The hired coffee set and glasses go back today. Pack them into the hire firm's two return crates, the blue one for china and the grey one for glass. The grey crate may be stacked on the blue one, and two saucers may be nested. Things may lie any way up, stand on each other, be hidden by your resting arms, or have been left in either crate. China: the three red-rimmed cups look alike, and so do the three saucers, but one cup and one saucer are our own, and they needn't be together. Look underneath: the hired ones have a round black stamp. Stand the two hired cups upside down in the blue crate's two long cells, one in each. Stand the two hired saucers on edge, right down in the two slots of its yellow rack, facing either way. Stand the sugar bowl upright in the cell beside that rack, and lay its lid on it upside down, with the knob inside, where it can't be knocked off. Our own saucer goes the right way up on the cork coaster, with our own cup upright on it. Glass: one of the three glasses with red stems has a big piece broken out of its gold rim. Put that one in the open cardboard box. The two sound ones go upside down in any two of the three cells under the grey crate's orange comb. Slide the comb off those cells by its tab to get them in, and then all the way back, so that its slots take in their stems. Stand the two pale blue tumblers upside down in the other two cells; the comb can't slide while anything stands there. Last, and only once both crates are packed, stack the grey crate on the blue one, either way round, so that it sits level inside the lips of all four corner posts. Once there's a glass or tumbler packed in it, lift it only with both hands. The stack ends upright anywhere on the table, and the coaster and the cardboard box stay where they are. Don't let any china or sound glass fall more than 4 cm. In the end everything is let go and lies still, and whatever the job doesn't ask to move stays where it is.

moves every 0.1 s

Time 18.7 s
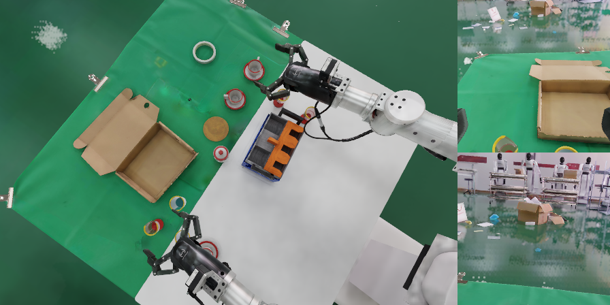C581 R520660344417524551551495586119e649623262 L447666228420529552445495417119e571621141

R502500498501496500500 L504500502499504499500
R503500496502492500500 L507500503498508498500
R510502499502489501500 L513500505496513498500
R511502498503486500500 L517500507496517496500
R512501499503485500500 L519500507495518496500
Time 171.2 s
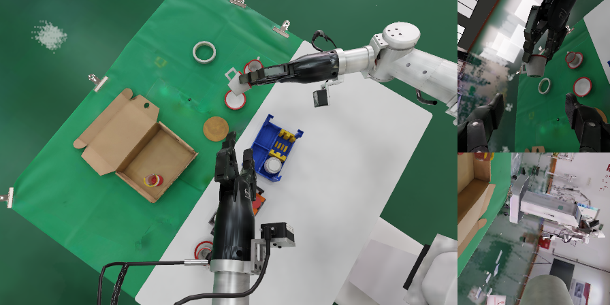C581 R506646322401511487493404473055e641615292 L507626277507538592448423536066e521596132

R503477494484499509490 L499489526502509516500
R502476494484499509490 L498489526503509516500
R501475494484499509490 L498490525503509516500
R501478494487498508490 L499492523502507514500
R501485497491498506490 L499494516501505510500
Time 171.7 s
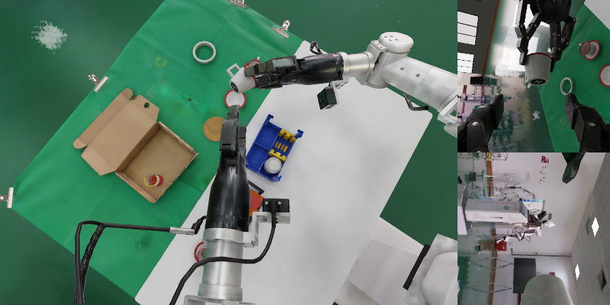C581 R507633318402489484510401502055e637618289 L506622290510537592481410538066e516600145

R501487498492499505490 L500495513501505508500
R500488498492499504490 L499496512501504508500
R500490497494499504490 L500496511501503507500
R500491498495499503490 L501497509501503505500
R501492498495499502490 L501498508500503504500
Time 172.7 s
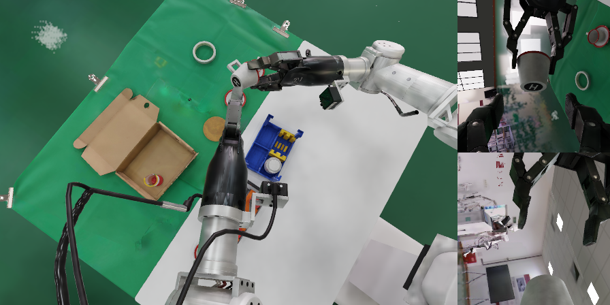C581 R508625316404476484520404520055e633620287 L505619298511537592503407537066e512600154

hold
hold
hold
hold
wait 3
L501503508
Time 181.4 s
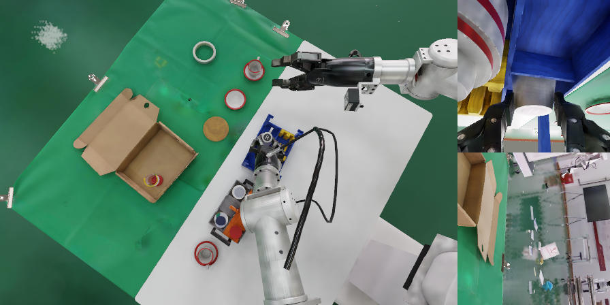C581 R527650330403522511481404519076e665607282 L535713297516577561597500476043e530617181

hold
hold
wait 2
L499500500500500500514
L499500500500500500514
L499500500500500500512
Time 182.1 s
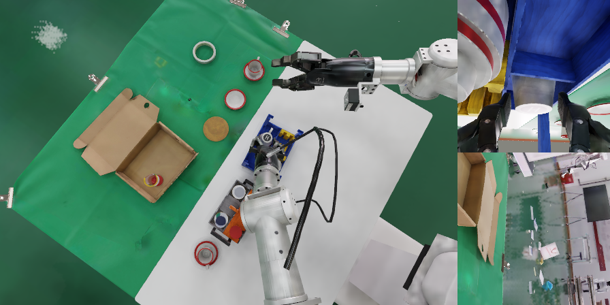C581 R527650330403522511481404519076e665607282 L535713297516577561597500476051e530617181

L500500500500500500505
hold
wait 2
R498504500502497498500 L500490500
R497509500503494496500 L500481500
R495513502504489494507 L499474500
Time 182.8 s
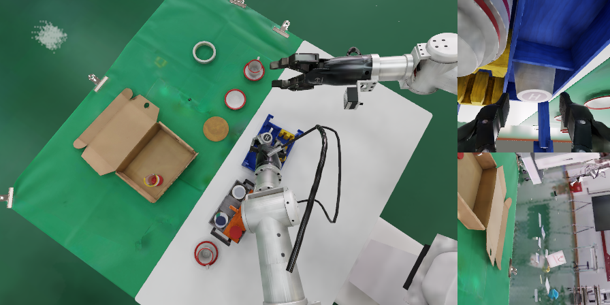C581 R527653329403526505475404515077e663606287 L535708297516577561597499476054e528616179

R494517502505486493507 L498472498
R493519505506485492509 L497469494
R492520503506485491505 L497468490
R491518505508486491507 L497473490
R491517504508486491505 L497478492
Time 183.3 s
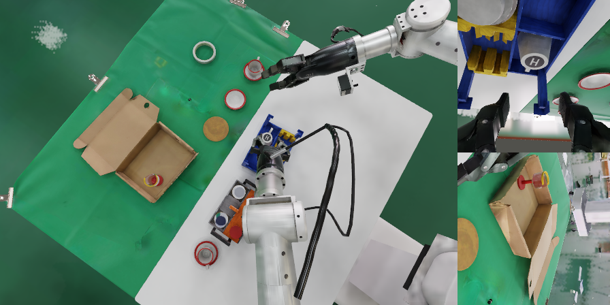C581 R524665328411542483458409496089e650602303 L534694293516577561597499476054e524614173

R492517504508486491508 L498488495
R491516505510487491506 L498496498
R490516504511488491507 L499500498
R490515502510489491505 L499501498
R490515502511490491506
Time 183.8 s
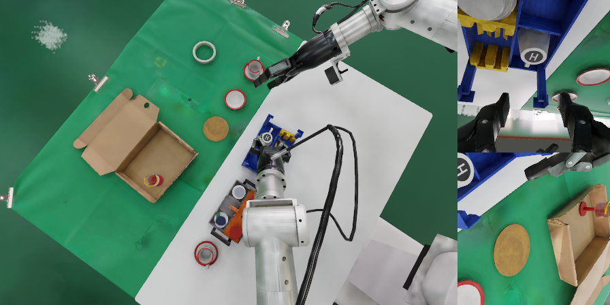C581 R522676330426562474446422469099e635598312 L534692293516577562597500476054e523613172

R490515502513490491500
R490515502514490491506
R489514500514491492500
R489513499514492493505
R490514499515492493500
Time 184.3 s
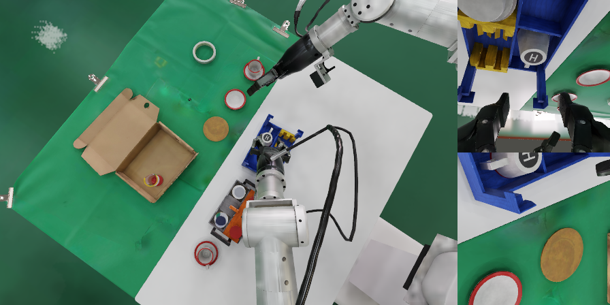C581 R519686331442579482440443444106e626596315 L534692293516577562597500476054e523613172

R490514499516493493500
R489513497517494494500
R489513496517494495500
R490513495517494495500
R490513495516495496500
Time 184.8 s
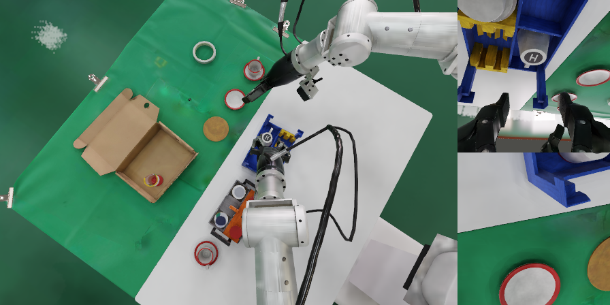C581 R517695333454588505439473425107e621596315 L534692293516577561597500476054e523613172

R490511493514496497500
R493507493510497498500
R495507493508497499500
R496507497508498499500
R496508494507498498500
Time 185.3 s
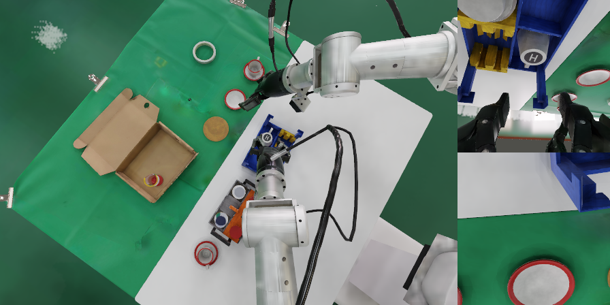C581 R515699334457588521441490420107e617600312 L534692293516577561597500476054e523613172

R495507495507498498500
R496504495504498499500
R497504495504498499500
R497504499506499499500
R497504494503499499500
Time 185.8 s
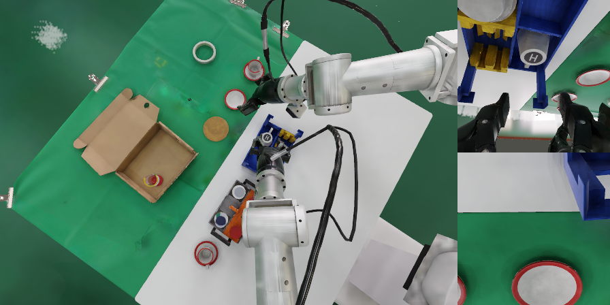C581 R514702334459586529442499418107e614603310 L534692293516577561597500476054e523613172

R498501495
R498499499
R498499499
R498499499
R497499499
R498499499
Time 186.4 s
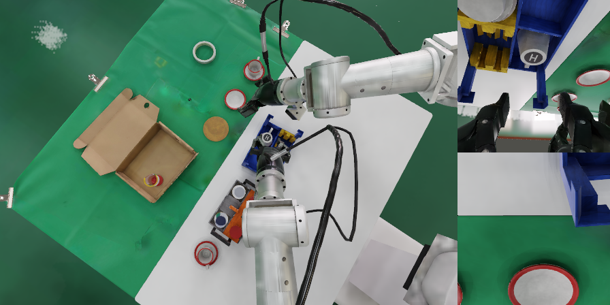C581 R514702332459587529443500418107e614603309 L534692292516577561597500476054e523613172

hold
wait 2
R495507503
R492515506
R490524508
R489529510
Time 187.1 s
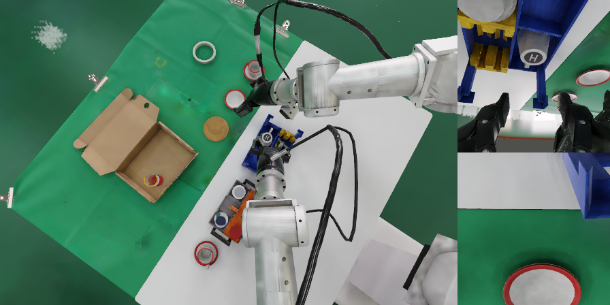C581 R509709334458586528444500417107e609605306 L534692292516577561597500476054e523613172

R494518506
R496515507
R493518506
R494518506
R496514506
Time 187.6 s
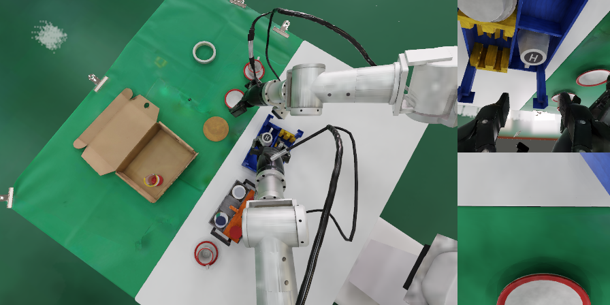C581 R506717337458586528443500418107e601607302 L534692292516577561597500476054e523613172

R496511505
R497510504
R498508503
R499506502
R498506502
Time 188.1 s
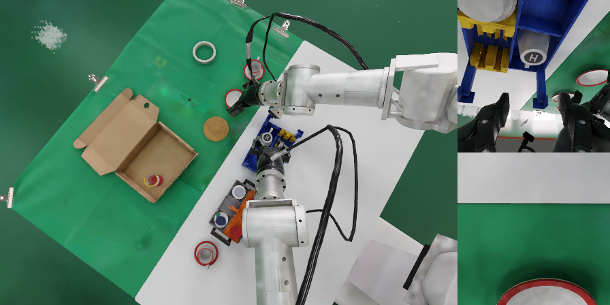C581 R504721339459586529443500418107e596607299 L534692292516577561597500476054e523613172

R497507502
R498507502
R499505502
R500502501
hold
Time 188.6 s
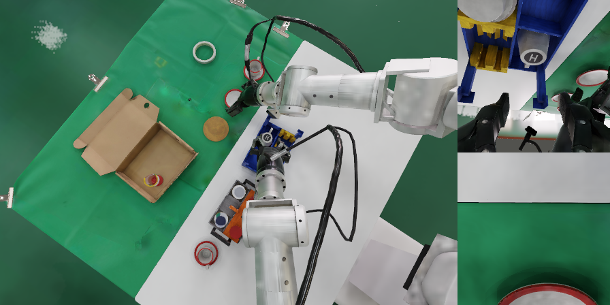C581 R503724340459587529443500418107e593607296 L534692292516577561597500476054e523613172

R500500500500500501464
R500500500500500501464
R501501500499500500472
R501501500499501500487
R501501500500501500487
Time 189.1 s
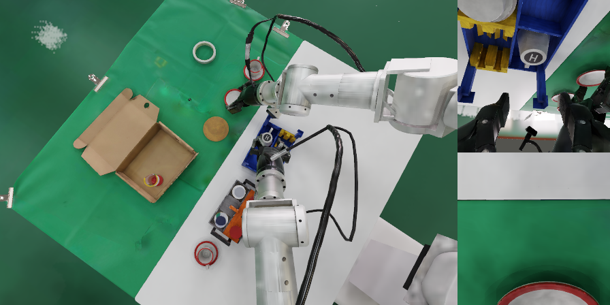C581 R503724340458586528443499418085e593607297 L534692292516577561597500476054e523613172

R501501499500500500487
hold
hold
hold
hold
R501490499 L500498500500498497500
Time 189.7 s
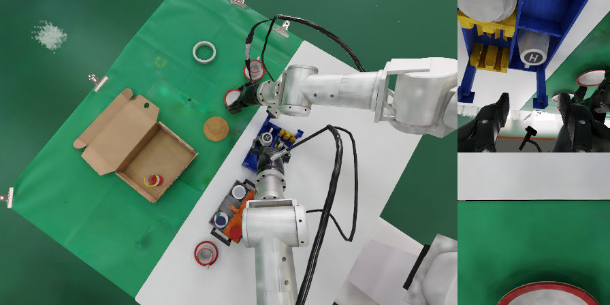C581 R503723340459586528443499418085e593607297 L534692293516577562597499476054e523613172

R501479500 L500497500499495493500
R498473498497502500490 L498495499499492489500
R497474494494506500490 L497493500499490487500
R498478492491510501490 L495493499499488486500
R500483490488513501490 L497493499499488485500
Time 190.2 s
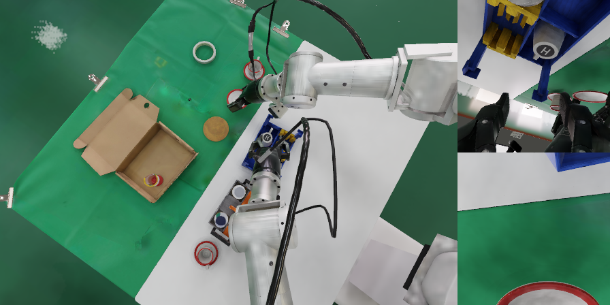C581 R505715336462590524435493424085e598605302 L534689292522574563597479490054e523613171

R502486492487514500490 L497494498499488485500
R500485493487513500490 L496494499499488485500
R501486493488514500490 L497494499498489484496
R503487494488514499490 L496493499498489484500
R503487492487513499490 L496493499498488485500
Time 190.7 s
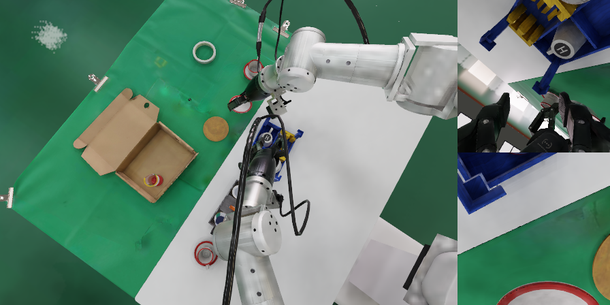C581 R508709329469595507417476449085e597602305 L534685292530568567585449513053e524614169

R502486494487514500490 L497493499498488485500
R503487493488515500490 L498493499498489485500
R504488494488515499490 L497494499498489484500
R502487492487513499490 L497494499498489484500
R501486493487514499490 L497494498497489484500
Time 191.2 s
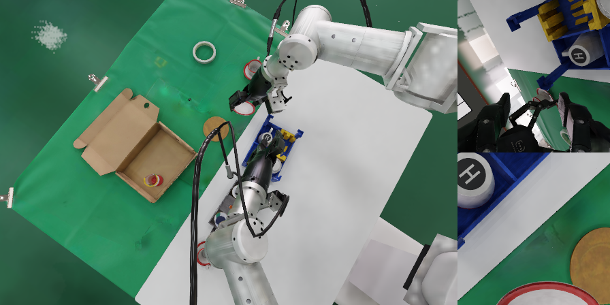C581 R511703323470595491407469479085e596599306 L534681291535561571562428531052e525615167

R501485492487514499490 L498493498497490484494
R501484492487513499490 L497494499497490485494
R502484494487514499490 L497494499497490484495
R501483494487514499490 L498493499497490484500
R500482494487513498490 L497494499497490484500
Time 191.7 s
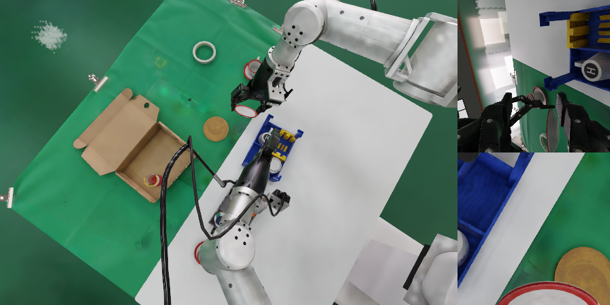C581 R512696317469592475405471510085e595596308 L534676291539554575531416544048e526615166

R499480494486513498490 L498493499497490484500
R497478493486513498490 L498494498497490484500
R496477494486513498490 L499493499497491484500
R495476493486513498490 L498494498496491483494
R496476493486513497490 L497493499496491483494
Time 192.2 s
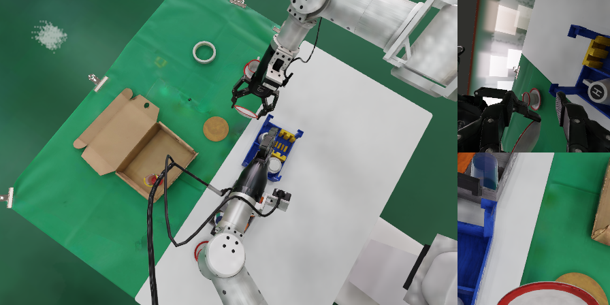C581 R512687312466585460409480537085e591592310 L534673291541547578500414551047e527616165

R496477492486513498490 L498494499496491484495
R496476492486513498490 L498494499497491484500
R498478493486512498490 L498493499497491484500
R497477494486512498490 L498494498496492483500
R497476494485513497490 L498493499496492483500
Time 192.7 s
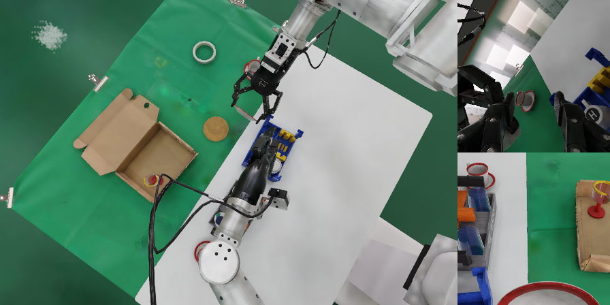C581 R510674306458573446421500561085e591589311 L534668290542538582462425554043e529617163

R497476494485513498490 L497494499496492483500
R497476495486512498490 L498493499497492483495
R499477496486511498490 L498494499496492483495
R497475497485511499490 L499494499496492483494
R498476498485511499490 L499493499496493483500
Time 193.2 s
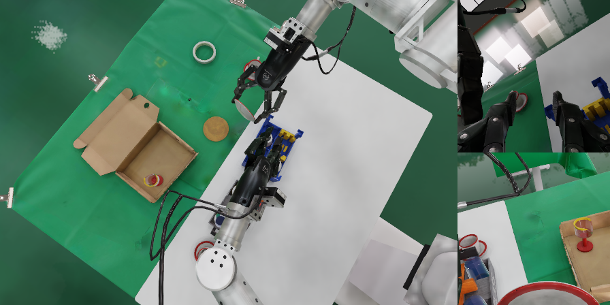C581 R509661303447558438436522574085e596590313 L534664290541531586433446551039e530617161

R498475499484511499490 L498493499496493483500
R499475499484510499490 L497492499496493483500
R498476501485509499490 L498494498497493485500
R499481501488508500490 L499495499498495488500
R498483502490507500490e517507502 L499496500498496490500
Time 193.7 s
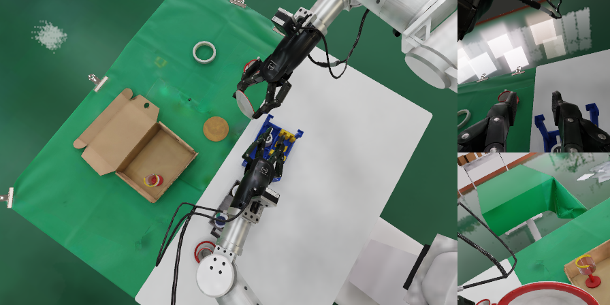C581 R508649303436540434449543575085e600592313 L533660290539525588416471546038e532618159

R501493501496503500490 L498497500499497494500
R504500501498502497490 L499498500499498495495
R500493500495503499490 L499497500499498494495
R499492501496503500490 L498498500499498495500
R499493501496503500490 L498498500499498495500
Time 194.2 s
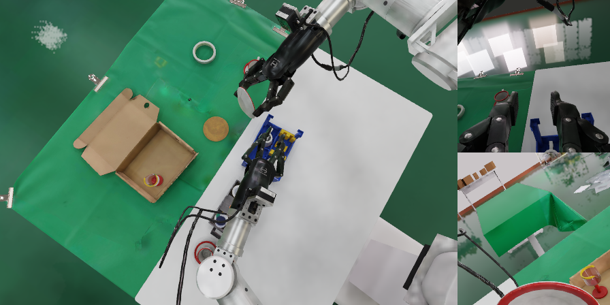C581 R508646302434536434454550573085e605594314 L533659290539523589412479543035e532618159

R499492501496503500490 L498498500499498495500
R499492501495503500490 L499498500499498495500
R499494502497502500490 L499499500499498496500
R499497502
R499498501e505498503
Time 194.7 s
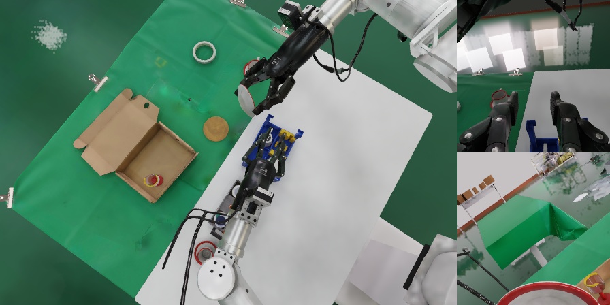C581 R508643302431531435456554572085e607596313 L533658290538522590410486542035e533618158

Re505498503 L498499500
R502504501 L498499500
hold
R499499502
hold
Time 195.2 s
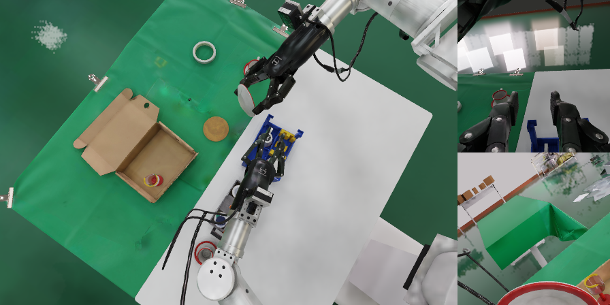C581 R508643302432532435457554572085e608595314 L533658290538522590410486541035e533618158

hold
hold
R499489500493505500490 L500497500498497492500
R498478500486509500490 L499494499497495484500
R503479499484509500490 L500493498497495483500
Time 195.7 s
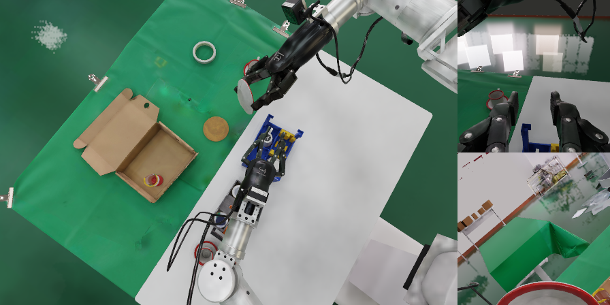C581 R507636303426523437463564567085e614599312 L532656290536519591407502537035e534619157

R504481499484509501490 L500494498496494483500
R507486499484509501490 L500494499496494483495
R509489498483509501490 L501493499497495482495
R512492499483509502490e530513487 L500493499497495482495
R513495499484509503490e529512485 L500494498496495483500
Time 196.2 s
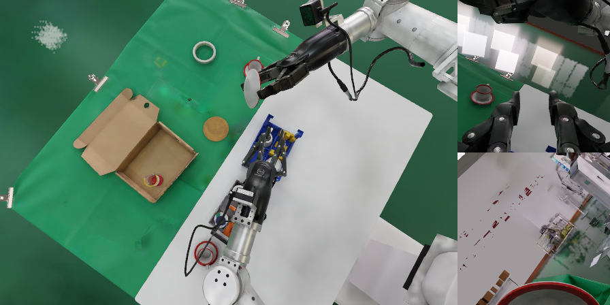C581 R510627304415501447470581550085e628607306 L531652289532514594410535525031e536619154

R516503497484508502490 L500494498497495483500
R516500497483508504490 L501493499497496482500
R517501499483508504490 L501494499497496482500
R518502499483508504490 L501493499497496483500
R518502499483508505490 L502495498497496482500
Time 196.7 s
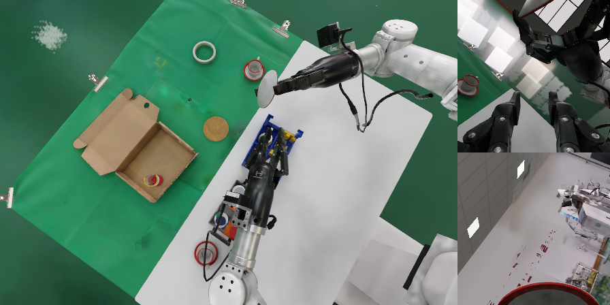C581 R518627304409480463469591529085e638614294 L530647289527509596426565515031e538619150

R518502499483508505490 L502494499497496482500
R518503500483508504490 L502495499497496482500
R517502499484507504490 L502493498498496482500
R513501498488506504490 L502494498498496482500
R510501499491504503490 L502494499498497482500
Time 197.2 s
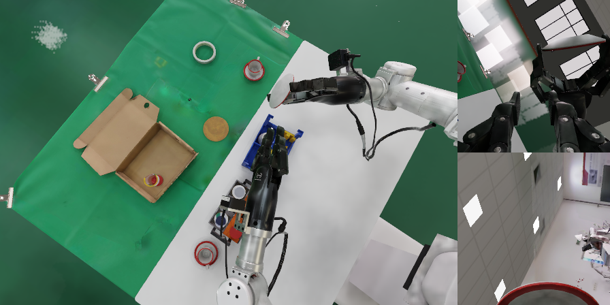C581 R526627304408466482464593509085e643620281 L529644288522504598452587507031e541619146

R505500499496502501490 L503494499498497482495
L502494499498497482495
L503494498498497482500
L502494499498497482500
L503494499498497482500
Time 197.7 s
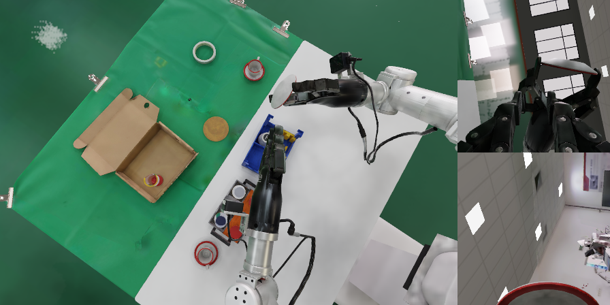C581 R526627304408465484464593507085e644620279 L529640288516501599484599501028e543618143

L502493499498497482500
L502493498499497481500
L502493499499497482500e509500495
L503494499499497482500
L501491500500497482500
